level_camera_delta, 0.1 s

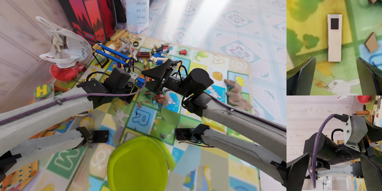R 16 308 193, -87 2 49, 2 100 -2, 86. L -87 478 180, 30 85 44, 83 0 -56, 67. Camera 571, 2 94 34, 100 -2 0

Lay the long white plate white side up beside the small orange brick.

R500500500500500500501 L490492490496500503501
